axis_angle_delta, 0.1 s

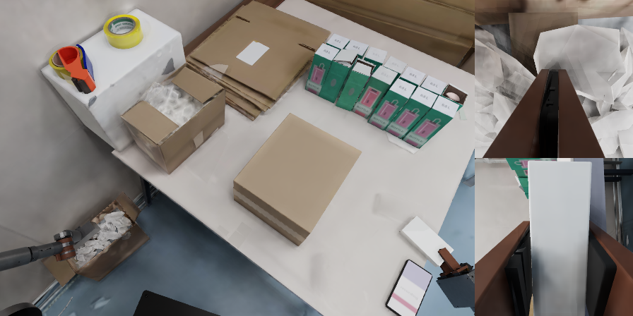R 486 -693 767, 77 63 0, 0 0 -100, 22. L 274 603 291, 18 17 -97, 87 -49 8, 0. Camera 133 -151 1678, 47 14 -87, 29 -96 1

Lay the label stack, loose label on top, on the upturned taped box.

right gripper: 0.0
left position: -1.0 -0.3 2.6; rotation: 0.24 -0.35 0.90 0.4
